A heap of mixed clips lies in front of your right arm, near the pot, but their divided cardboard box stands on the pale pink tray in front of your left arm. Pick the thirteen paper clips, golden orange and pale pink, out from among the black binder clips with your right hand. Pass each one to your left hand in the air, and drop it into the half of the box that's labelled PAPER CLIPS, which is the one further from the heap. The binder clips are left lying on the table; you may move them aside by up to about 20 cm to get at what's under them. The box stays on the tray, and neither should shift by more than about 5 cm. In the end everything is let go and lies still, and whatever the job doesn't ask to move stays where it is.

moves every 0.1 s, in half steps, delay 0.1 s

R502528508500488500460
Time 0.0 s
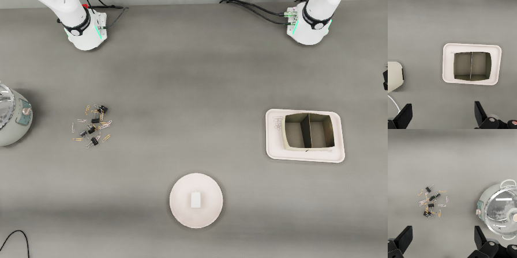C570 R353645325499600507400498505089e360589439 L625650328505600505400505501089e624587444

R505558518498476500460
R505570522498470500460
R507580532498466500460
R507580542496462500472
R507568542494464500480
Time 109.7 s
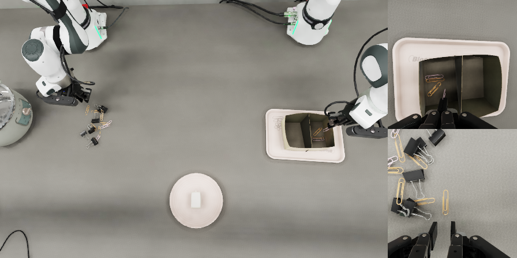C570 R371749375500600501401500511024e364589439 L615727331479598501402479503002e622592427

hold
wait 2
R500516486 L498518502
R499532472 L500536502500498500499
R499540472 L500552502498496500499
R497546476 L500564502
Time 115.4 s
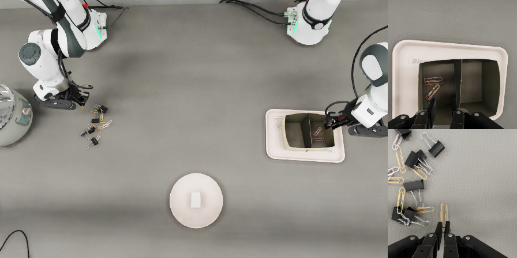C570 R370748370499600501401499511008e364589438 L614727331477597498403477500027e623592427

R506486506 L500498506
R504490504
R502494502 L500496500
L500496498
L502496496
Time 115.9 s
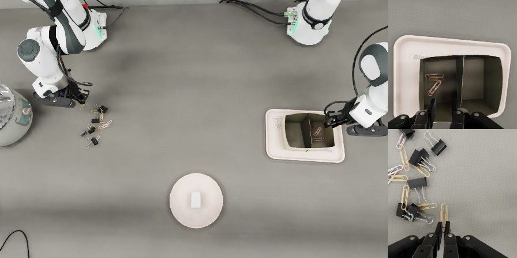C570 R370746371501600500401501511008e362588441 L615727332479598500402479499027e622592427

R498504498 L500496496
R498504498 L500496496
R498504498 L500496498
R498504498
R498504498
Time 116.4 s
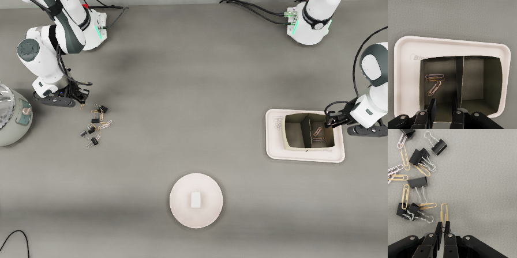C570 R371746372501600500401501511008e362588441 L615727332479598500402479499027e622592427

R498504498
R498504498
R498504498
R528500489496490502492 L474498503500500506500
R555494482492478502492 L446496506498500512500
R571492478490474502492 L430494506498500514500
R587488471486470500492 L412492507499500518500
R593486467486466498492 L404492509499500520500
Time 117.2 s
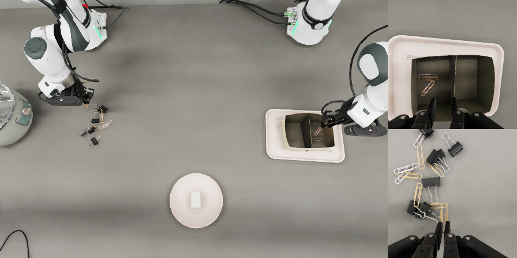C570 R377745371500600497400500502008e363588441 L610726332476597501403476499027e622592428

R585486467486468498492 L410492509499500520500
R585486467486466498492 L410492511497500522500
R585488465486462498492 L410492511497502522500
R579490465486464498492 L418494511497502520500
R583492463486462498492 L416494513497502520500
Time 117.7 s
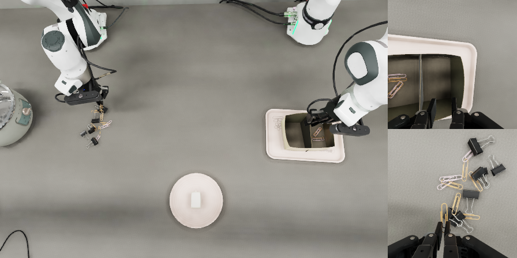C570 R394742367503599490402501483008e366588442 L594724333466594501406466499027e620592428

R587492463486460498492 L412492513497502522500
R581494465488464498492 L416494513497502520500
R587494463488464496492 L414494513497502520500
R591492463488462494492 L412494511497502522500
R587494465488464494492 L420496511497502520500
